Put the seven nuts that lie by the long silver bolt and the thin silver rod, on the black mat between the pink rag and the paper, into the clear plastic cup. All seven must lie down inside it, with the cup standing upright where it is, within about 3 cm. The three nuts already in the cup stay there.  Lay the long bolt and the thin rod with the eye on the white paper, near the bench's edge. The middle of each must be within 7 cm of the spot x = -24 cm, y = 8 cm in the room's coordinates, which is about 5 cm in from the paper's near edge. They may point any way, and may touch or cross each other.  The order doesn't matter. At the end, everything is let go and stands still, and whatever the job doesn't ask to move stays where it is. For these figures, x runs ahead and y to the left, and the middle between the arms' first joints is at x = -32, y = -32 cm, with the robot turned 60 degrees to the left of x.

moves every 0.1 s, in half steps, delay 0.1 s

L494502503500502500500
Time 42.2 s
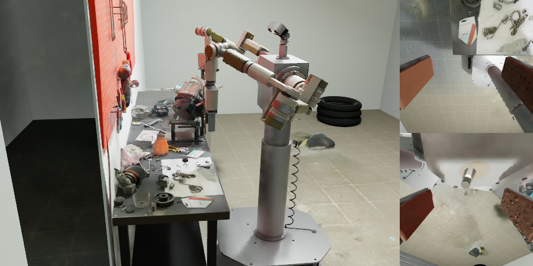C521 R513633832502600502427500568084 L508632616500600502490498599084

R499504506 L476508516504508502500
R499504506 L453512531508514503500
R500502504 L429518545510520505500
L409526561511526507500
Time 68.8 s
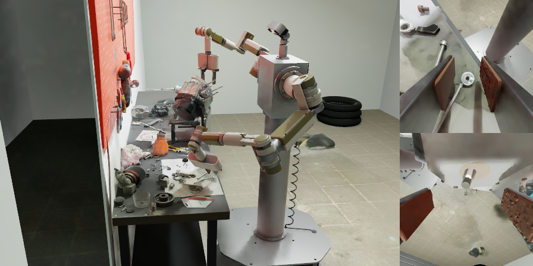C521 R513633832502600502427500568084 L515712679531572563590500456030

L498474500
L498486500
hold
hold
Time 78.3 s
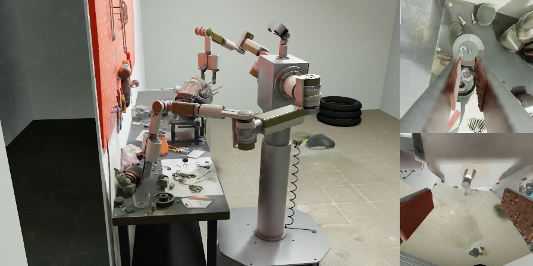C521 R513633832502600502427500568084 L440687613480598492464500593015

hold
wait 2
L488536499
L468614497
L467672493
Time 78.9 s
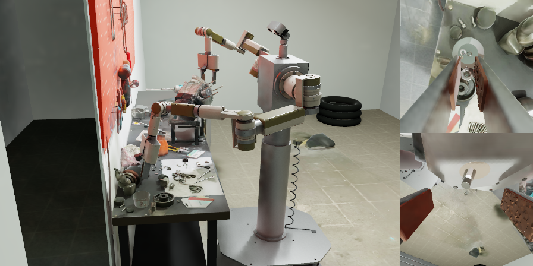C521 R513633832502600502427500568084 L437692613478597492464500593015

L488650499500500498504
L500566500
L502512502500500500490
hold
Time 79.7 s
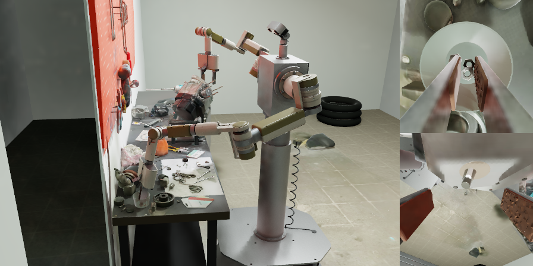C521 R513633832502600502427500568084 L434716613479598492464500593024

L504488500
L506476503
L504472500
L506472501
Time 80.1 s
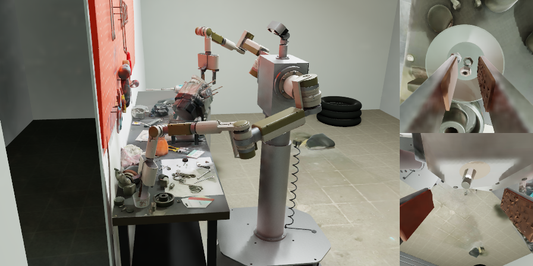C521 R513633832502600502427500568084 L435713613479597492464500593023

L506474503
L502486500
L500496500
hold
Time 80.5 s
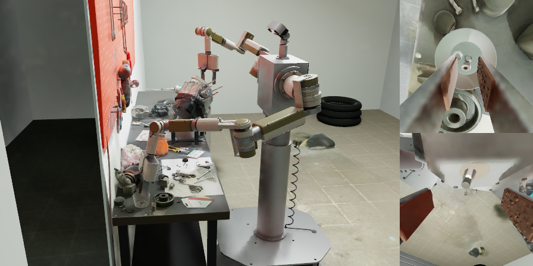C521 R513633832502600502427500568084 L436709613479597492464500593023

hold
L504468502
L517412508
L519404506
L506450503
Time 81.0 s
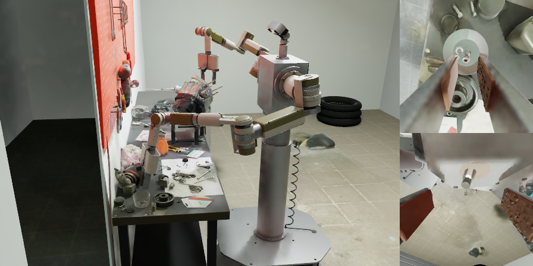C521 R513633832502600502427500568084 L438694615479597492464500593023

L500488498
hold
hold
hold
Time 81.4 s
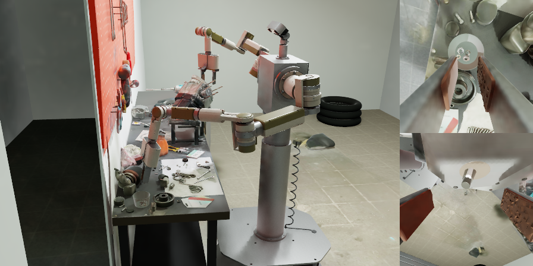C521 R513633832502600502427500568084 L438693614478597492464500593023

hold
L490500519498504502500
L469500573497510508500
L448500641495518514500
L442498699494526518500
L450494742494532521500
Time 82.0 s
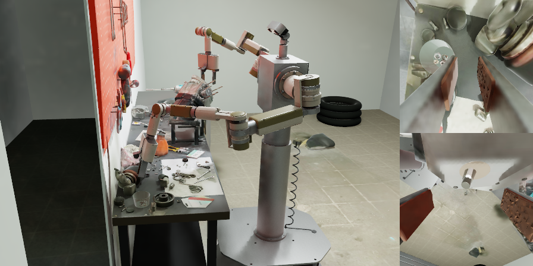C521 R513633832502600502427500568084 L430693634471595491473501596023

L468488758496534522500
L489484750500532520500
L505482706500526516500
L511488630501516510500
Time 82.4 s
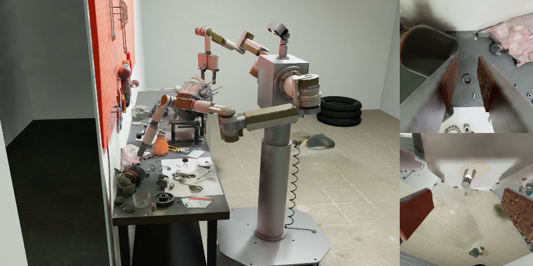C521 R513633832502600502427500568084 L424690685454589498496500600023

L507496553502506504500
L501500508
hold
hold
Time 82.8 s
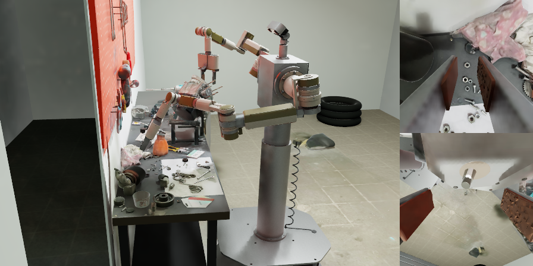C521 R513633832502600502427500568084 L425689697451587501500500600023

hold
L496512502
L483542504
L476574504
L478596502
L484602500
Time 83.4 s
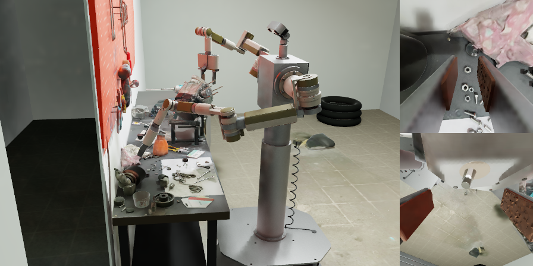C521 R513633832502600502427500568084 L420700697451587500500499600023

L492588499
L500556498
L504522500
L502504500
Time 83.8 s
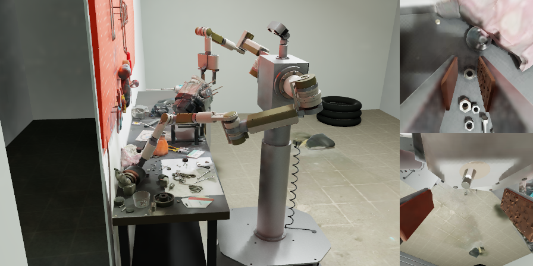C521 R513633832502600502427500568084 L419717696452588500500499600023

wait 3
L502502502
L500504502
L500506502
L502504502
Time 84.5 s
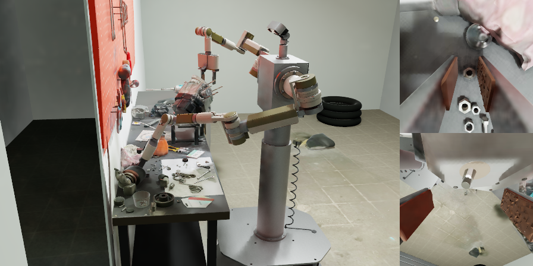C521 R513633832502600502427500568084 L419716696452588500500500600023

L502504500
L500506500
L500504502
L502504502
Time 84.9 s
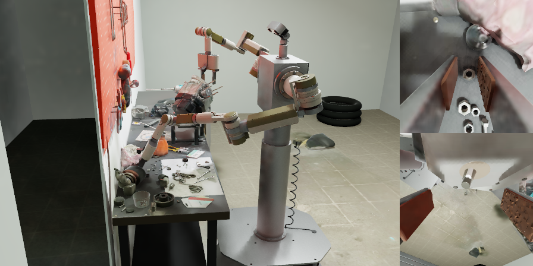C521 R513633832502600502427500568084 L419717696451587500500500600023

L502506502
L500506502
L500504502
hold
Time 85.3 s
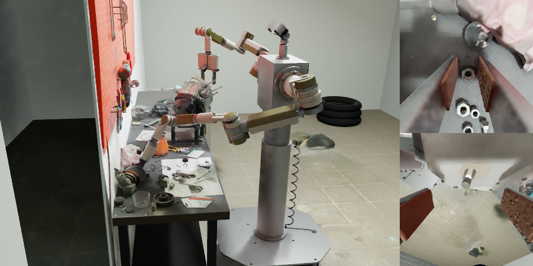C521 R513633832502600502427500568084 L419718697451587500500500600023

hold
hold
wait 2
L500502500500500500486
L500502500500500500486
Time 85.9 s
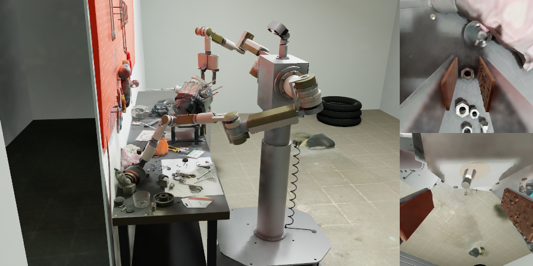C521 R513633832502600502427500568084 L419718697451587500500500600015

L500502500500500500495
L500500500500500500495
L500500500500500500495
L500502500500500500504
L496466502500500500490
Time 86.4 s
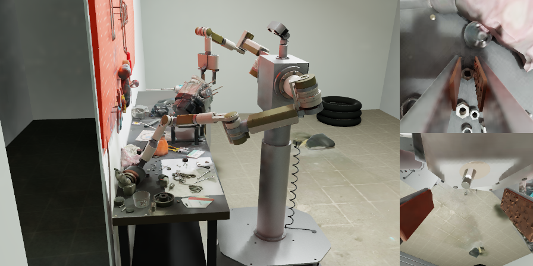C521 R513633832502600502427500568084 L419718697451587500500500600015

L492390503
L498336504500500500504
L500360498
L497436494500500504490
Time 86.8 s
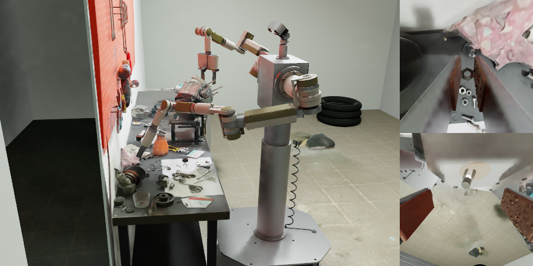C521 R513633832502600502427500568084 L419692698451587500500500600015

L498490496
L500500498500500500504
hold
L500500500500500500490
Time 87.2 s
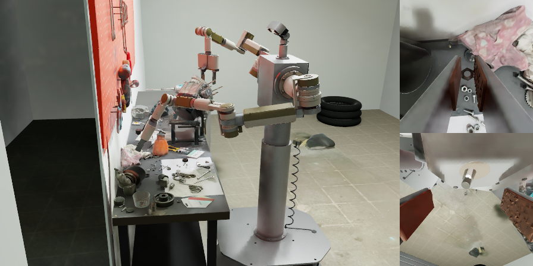C521 R513633832502600502427500568084 L419691697451587500500500600015

L498500476500494498490
L501494412505474490504
L508486336508452485500
L520474283508436481490
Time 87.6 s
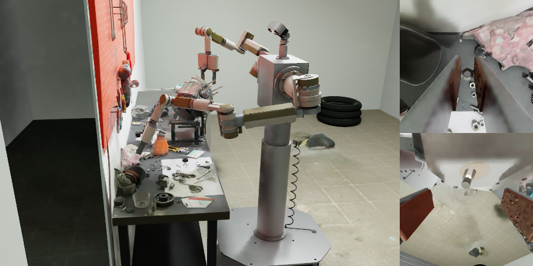C521 R513633832502600502427500568084 L421691679458591494480498598015

L540464259510426479490
L560456267510426481504
L570454288508432483500
L565460338505448486490
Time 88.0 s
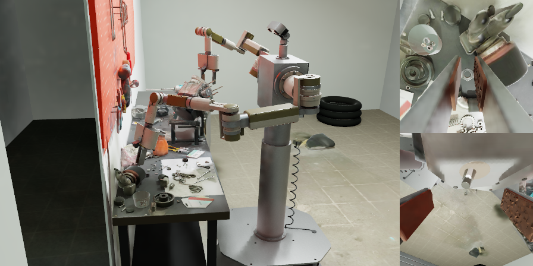C521 R513633832502600502427500568084 L434682631480596483432499573015

L542474404505468492490
L516490463502488496504
L503498492
L500500500500500500490
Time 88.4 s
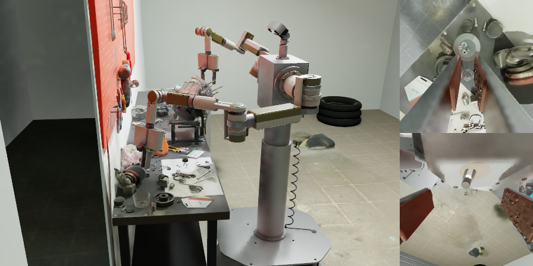C521 R513633832502600502427500568084 L439679619486597482422500563015

hold
L500500500500500500504
L488544495
L468644477502500500490
